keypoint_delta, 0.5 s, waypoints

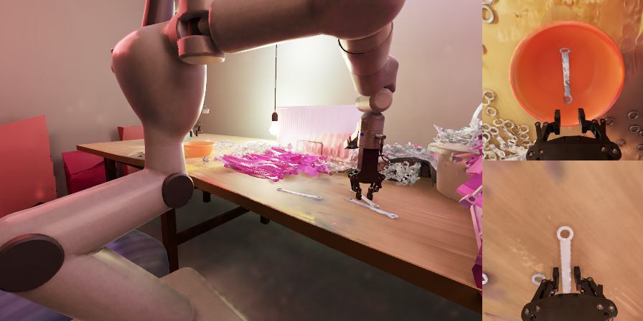R 348 231 644, 0 100 -1, 100 0 -1, 23. L -264 127 1354, 0 100 0, -78 0 -62, 28. Camera 244, 0 20 98, 100 0 0

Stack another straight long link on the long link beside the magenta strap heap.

R500505501512500501488500501 L500500500496500497503500503
